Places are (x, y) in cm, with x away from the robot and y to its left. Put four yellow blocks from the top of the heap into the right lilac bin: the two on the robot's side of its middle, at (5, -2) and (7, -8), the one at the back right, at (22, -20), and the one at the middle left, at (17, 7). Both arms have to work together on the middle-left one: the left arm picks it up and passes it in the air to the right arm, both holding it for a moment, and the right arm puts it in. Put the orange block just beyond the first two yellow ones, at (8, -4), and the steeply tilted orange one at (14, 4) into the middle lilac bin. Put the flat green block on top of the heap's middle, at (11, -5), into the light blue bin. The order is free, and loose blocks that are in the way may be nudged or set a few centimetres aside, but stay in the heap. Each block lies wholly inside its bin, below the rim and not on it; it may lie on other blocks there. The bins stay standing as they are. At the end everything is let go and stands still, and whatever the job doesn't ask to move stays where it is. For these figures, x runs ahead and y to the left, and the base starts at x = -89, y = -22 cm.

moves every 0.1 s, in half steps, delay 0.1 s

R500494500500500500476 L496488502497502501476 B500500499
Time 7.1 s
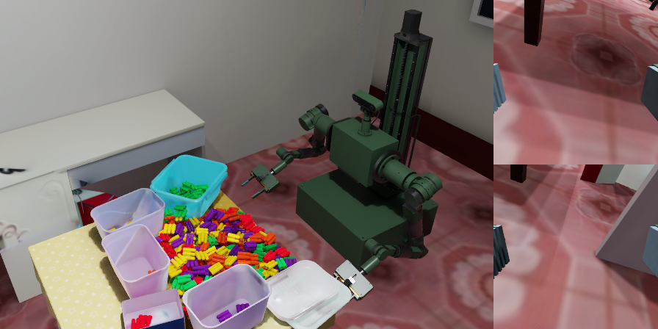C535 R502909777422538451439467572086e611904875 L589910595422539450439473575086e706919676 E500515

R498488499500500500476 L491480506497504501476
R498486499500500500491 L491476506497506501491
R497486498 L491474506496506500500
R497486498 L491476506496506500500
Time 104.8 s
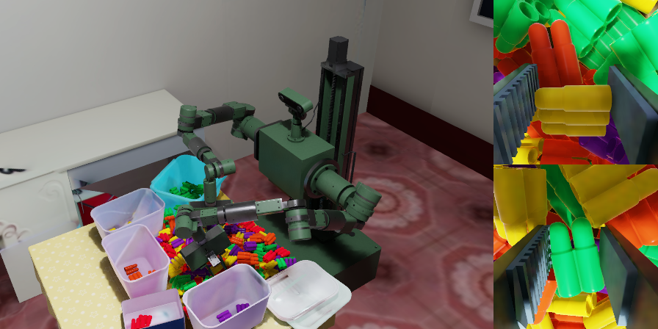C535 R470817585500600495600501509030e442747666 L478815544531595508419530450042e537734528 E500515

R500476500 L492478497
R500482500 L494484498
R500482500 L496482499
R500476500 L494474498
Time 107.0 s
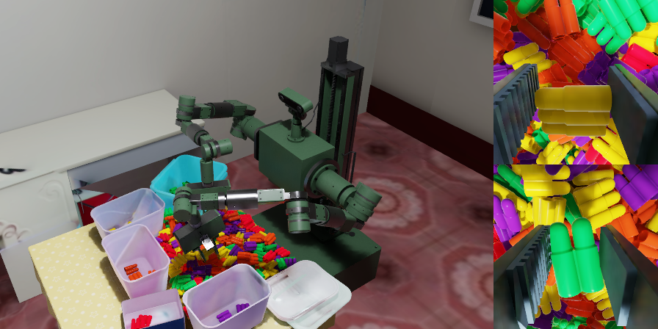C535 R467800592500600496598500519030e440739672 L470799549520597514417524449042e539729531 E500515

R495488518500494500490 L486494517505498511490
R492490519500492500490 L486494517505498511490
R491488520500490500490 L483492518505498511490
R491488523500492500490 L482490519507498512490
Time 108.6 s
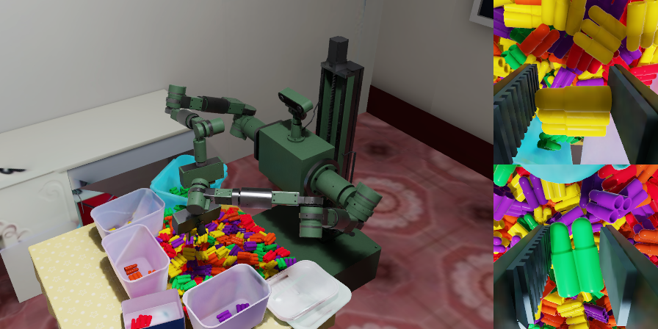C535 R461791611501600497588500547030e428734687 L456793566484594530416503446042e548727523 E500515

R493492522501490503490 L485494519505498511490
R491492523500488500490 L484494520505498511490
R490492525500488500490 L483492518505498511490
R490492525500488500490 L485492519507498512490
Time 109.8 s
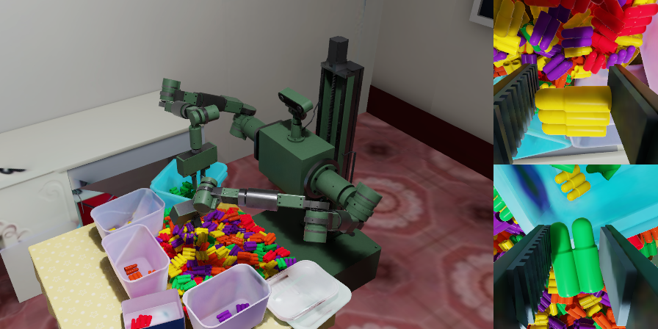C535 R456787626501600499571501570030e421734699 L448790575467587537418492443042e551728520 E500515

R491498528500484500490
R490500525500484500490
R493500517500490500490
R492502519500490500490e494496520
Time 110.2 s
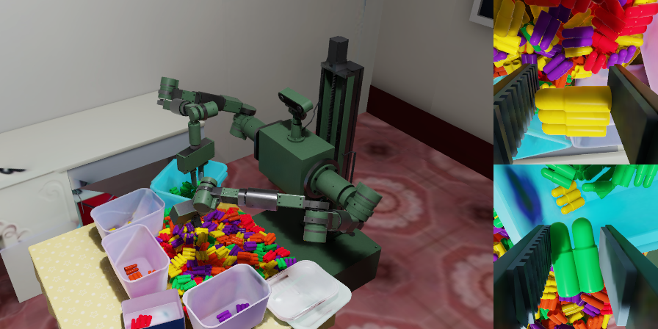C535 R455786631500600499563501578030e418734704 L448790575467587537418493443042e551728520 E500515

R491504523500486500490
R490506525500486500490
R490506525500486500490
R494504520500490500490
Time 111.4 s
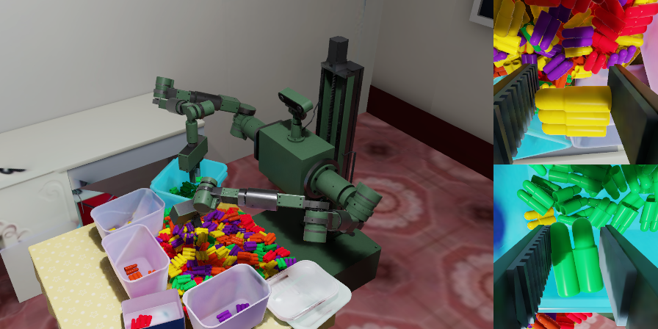C535 R451793644500600500539500592030e411740714 L448790575467587537418493443042e551728520 E500515

R495522514
R495518511
R497520508
R498526506
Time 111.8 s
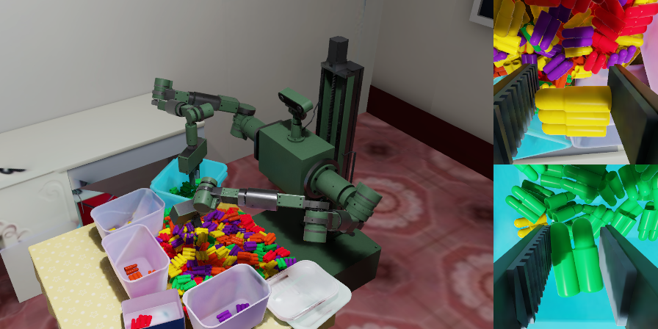C535 R450798646500600500538500592030e409742717 L448790575467587537418493443042e551728520 E500515

R498528506
R498526506
R498520506
R498522503
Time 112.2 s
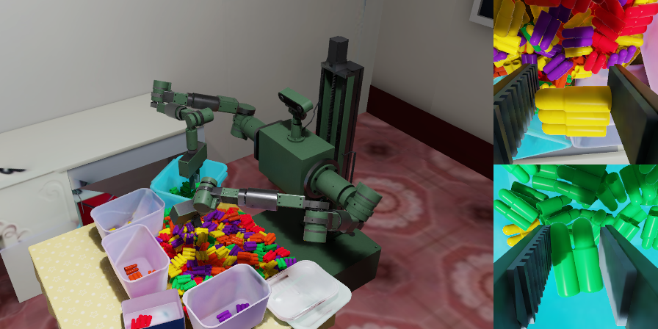C535 R450803648500600500538500592030e408745718 L448790575467587537418493443042e551728520 E500515

R499526502
R501528503
R499526502
R500524500
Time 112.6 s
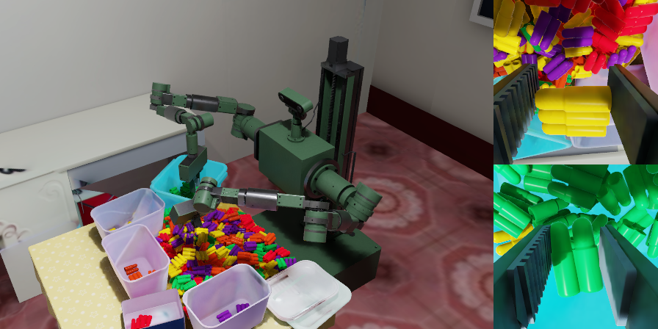C535 R449809648500600500538500592030e407748718 L448790575467587537418493443042e551728520 E500515

R500526500
R500524500
R500520500
R502518501
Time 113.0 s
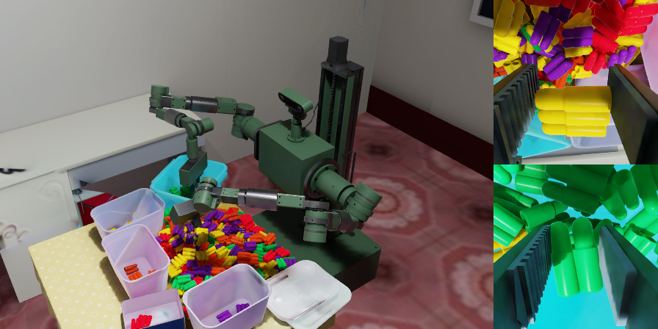C535 R449814648500600500538500592029e406751718 L448790575467587537418493443042e551728520 E500515

R500510500500500500514
R500502500500500500514
hold
hold
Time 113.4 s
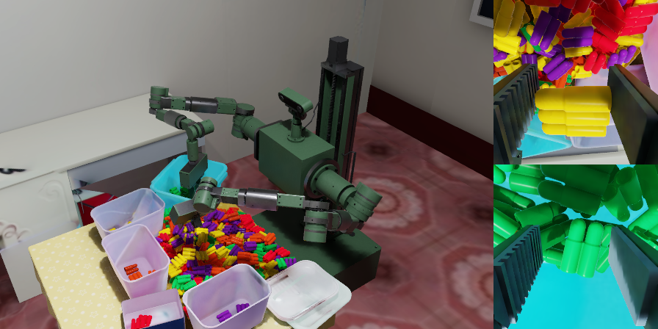C535 R450815648500600500538500592043e406752718 L448790575467587537418493443042e551728520 E500515

hold
hold
R498488499
R498476499
R500476500e508476503
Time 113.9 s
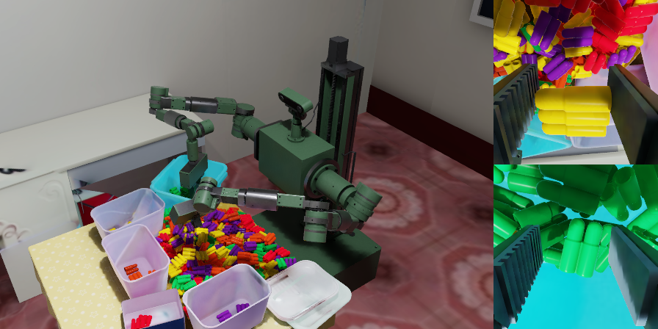C535 R450814648501600500539499592043e406751718 L448790575467587537418493443042e551728520 E500515

R500474500e508474503
R498472499
R499472497
R500472500
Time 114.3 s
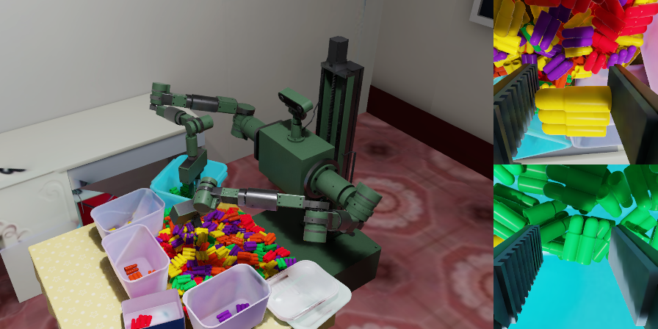C535 R449808648501600500539500592043e407747719 L448790575467587537418493443042e551728520 E500515

R500472500
R498480499
R498480496
R499476494
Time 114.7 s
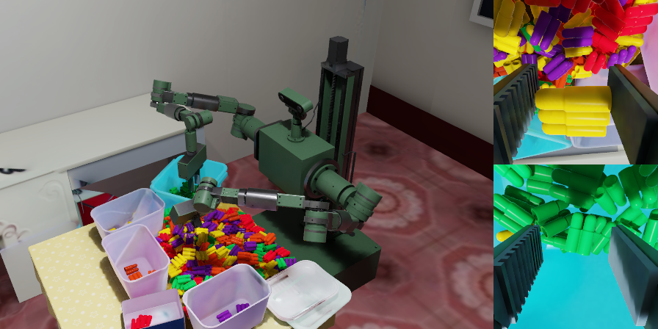C535 R449803648501600500539500592043e408744719 L448790575467587537418493443042e551728520 E500515

R500472493
R498472492
R498474492
R500474493
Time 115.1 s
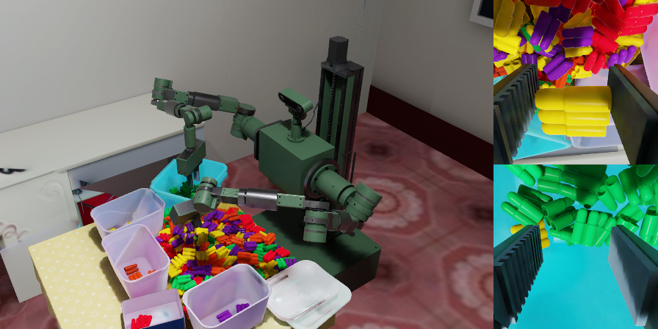C535 R448798646501600500539500592043e410742718 L448790575467587537418493443042e551728520 E500515

R500472493
R499484497
R498486492498500499500
R497482483496502495500
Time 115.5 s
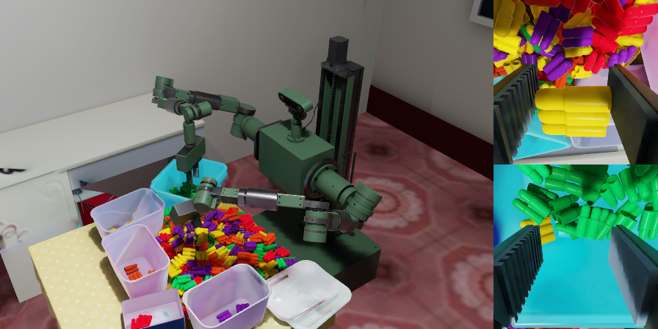C535 R448794645501600500539500592043e411740717 L448790575467587537418493443042e551728520 E500515

R498480482495504494500
R498480482495506494500
R496480481495506494500
R497484486495502497500
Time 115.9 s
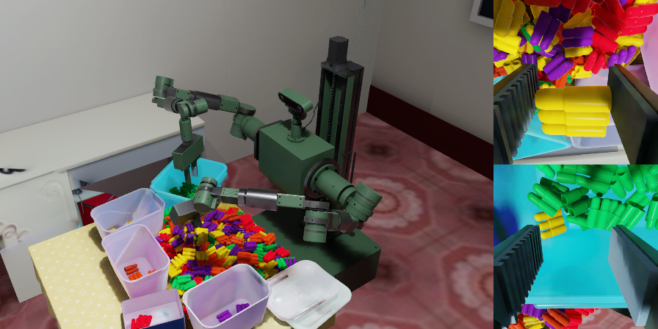C535 R447789641506600496543502590043e411740717 L448790575467587537418493443042e551728520 E500515

R500490483495504494500
R499490477491508492500
R496490473490508490500
R496490473491508489500
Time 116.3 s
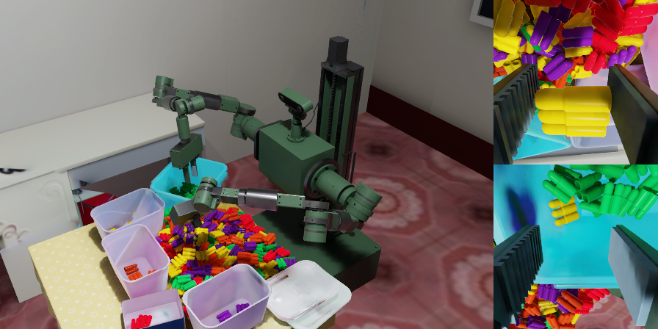C535 R448786636510599489546505589043e411740717 L448790575467587537418493443042e551728520 E500515

R496494481494506491500
R497494479493506493500
R498496474490508490500
R496496473490508490500
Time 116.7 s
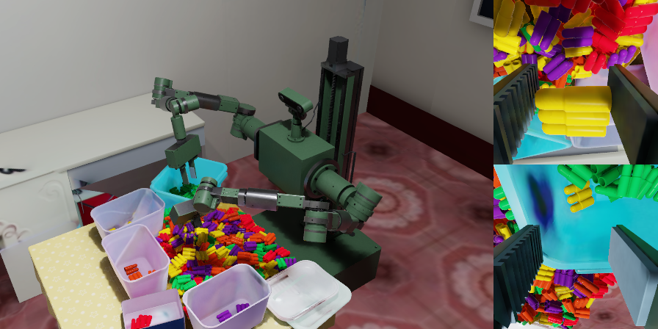C535 R447785631516597482551507586043e409742717 L448790575467587537418493443042e551728520 E500515

R495496472491508489500
R497496479492508490500
R497496479493508493500e498502503
R496496473493506493500
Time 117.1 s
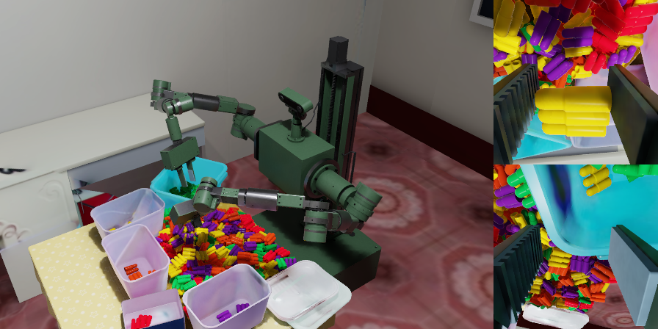C535 R447784625522594474557509582043e408745718 L448790575467587537418493443042e551728520 E500515

R496496473491506492500
R496496473491508492500
R497496476493506493500
R497496476493506493520
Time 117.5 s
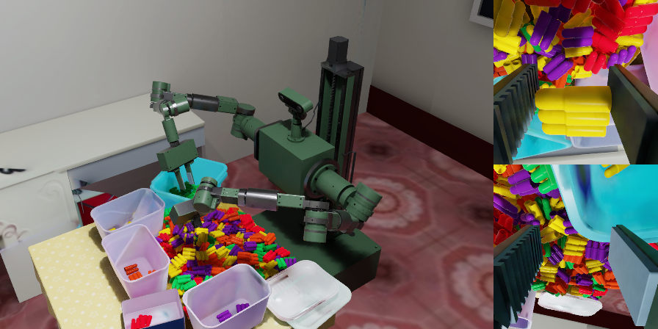C535 R446783620526591468561510578043e407747718 L448790575467587537418493443042e551728520 E500515

R496496473493506493520
R495496472493506493505
R496496473492506490500
R497498476493506493500
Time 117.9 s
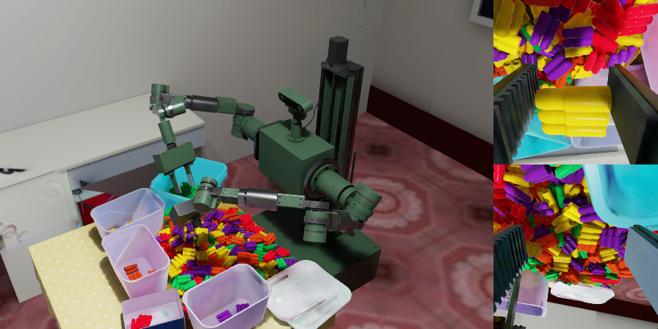C535 R445782614530587461565511575062e407749718 L448790575467587537418493443042e551728520 E500515

R497496476495506494500
R496496473493506493500
R496496473493506493500
R496496473493506493500
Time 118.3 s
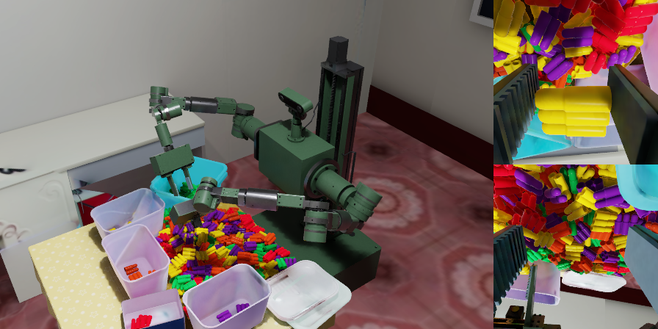C535 R444781609532583455570511571062e406752717 L448790575467587537418493443042e551728520 E500515

R497496476495506494500
R497496476495504494500
R496496473493504493500
R496496473495506494500
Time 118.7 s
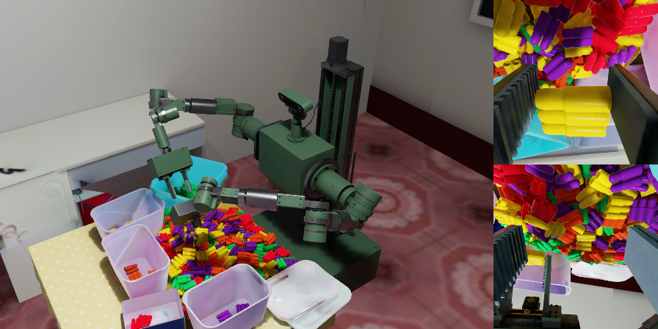C535 R443781603535579450573511568062e406754715 L448790575467587537418493443042e551728520 E500515

R498496474495506494500
R499496477495504494500
R497498486
R499498487497502498500
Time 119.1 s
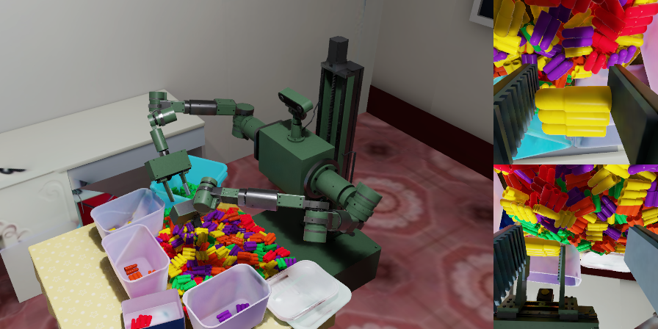C535 R442780598536576446575510565062e406756714 L448790575467587537418493443042e551728520 E500515

R498498484496504495500
R498498484496504495500
R497498486
R499498487497502498500
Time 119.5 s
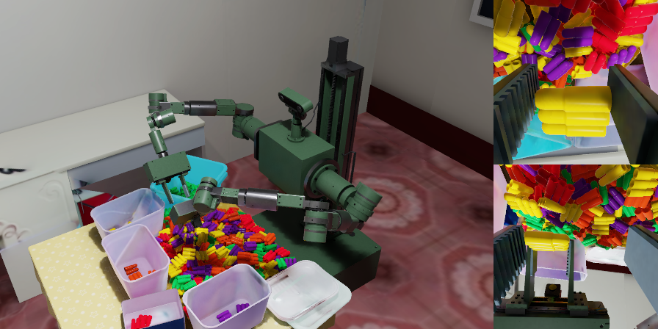C535 R442779595537574443577510563062e406757713 L448790575467587537418493443042e551728520 E500515

R499498487
R498498489499502497500
R500498490498502496500
R498498492
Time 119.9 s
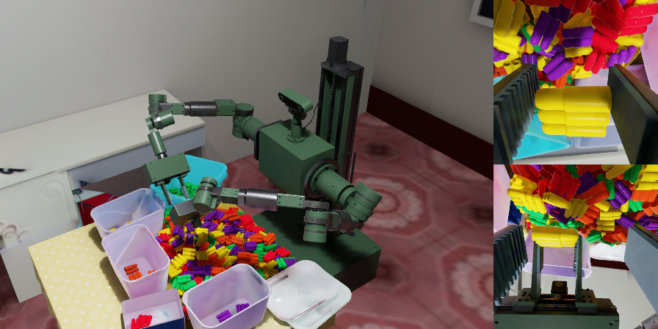C535 R442779593538572441578509562062e406758712 L448790575467587537418493443042e551728520 E500515

R499498494
R500498493498502499500
R498498492497502498500
R498500492497502498500
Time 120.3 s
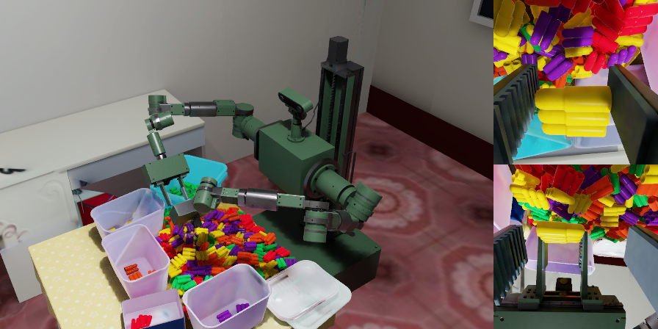C535 R441779591538570440579509561062e406759711 L448790575467587537418493443042e551728520 E500515

R498500492498502496500
R498498492
R500498490497502498500
R500498490
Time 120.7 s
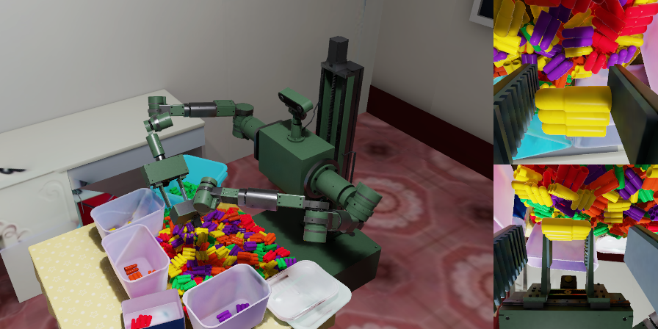C535 R441778589538568438580509559062e406760711 L448790575467587537418493443042e551728520 E500515

R499500494498502499500
hold
hold
hold
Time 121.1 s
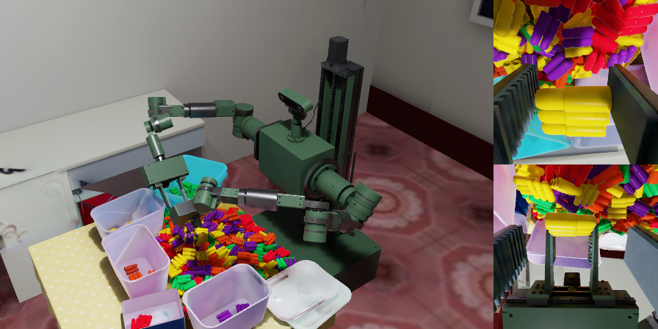C535 R441778588538568437581509559062e406761710 L448790575467587537418493443042e551728520 E500515

hold
R502506494498500499494
R503514488499500497494
R503516488499502497500
R503510492
R502508494
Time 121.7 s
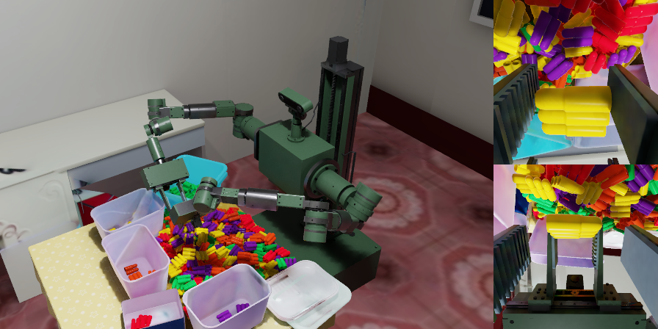C535 R441780586539566436581508558058e406762710 L448790575467587537418493443042e551728520 E500515

R503510492498500499500
R503510492
R503510492
R505508493
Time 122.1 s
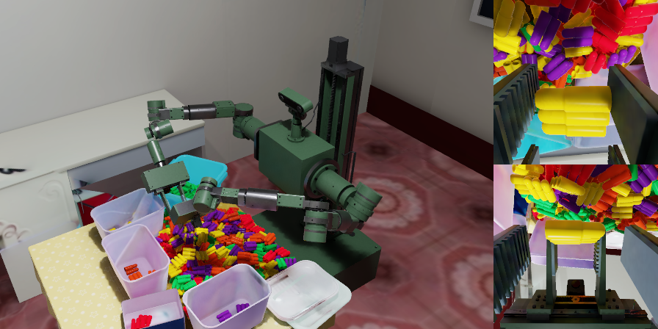C535 R442782584539566435581508558058e406764709 L448790575467587537418493443042e551728520 E500515

R505506493
R503506495
R503506495
R502506494
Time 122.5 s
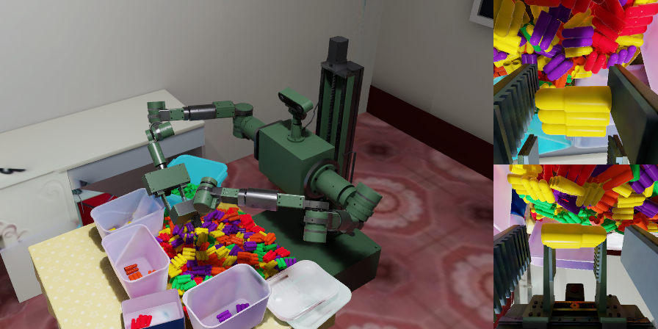C535 R443784583539566435581508558058e406764708 L448790575467587537418493443042e551728520 E500515

R503506492
R503504495
R502504497
R503504495
